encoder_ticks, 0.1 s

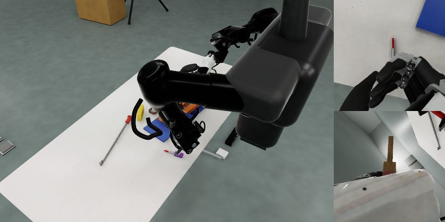R joints 54 -32 17 95 89 -26 -20, 367 20 234, 71 71 -4, -49 45 -75, 21, tips -36 125 220, -31 162 204, -40 120 158, -60 125 150, -80 130 142. L joints -89 33 72 -120 148 9 44, 243 198 40, 14 12 -98, 21 -97 -9, 43, tips 36 115 225, 30 174 207, 41 123 159, 61 128 151, 82 134 144. Camera -118 796 841, 43 -62 -65, -82 -57 0
2664,1681,2238,3130,3059,1748,1817,21,-36,125,220,-31,162,204,-40,120,158,-60,125,150,-80,130,142,1036,2423,2862,685,3737,2149,2553,43,36,115,225,30,174,207,41,123,159,61,128,151,82,134,144

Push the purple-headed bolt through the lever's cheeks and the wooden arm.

2664,1681,2238,3130,3059,1748,1817,0,-36,125,220,-31,162,204,-40,120,158,-60,125,150,-80,130,142,1045,2426,2853,693,3712,2168,2545,34,36,116,224,31,171,207,41,123,159,61,128,151,82,134,144
